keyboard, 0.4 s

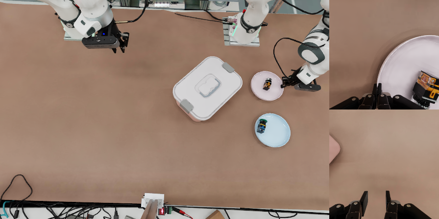R -185 715 503, 13 99 0, -99 13 4, 34. L 698 1028 486, -14 99 0, -99 -14 4, 4. Camera 1052, 1 95 31, 100 -1 0

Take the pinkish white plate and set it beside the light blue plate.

R> x1 L> z30
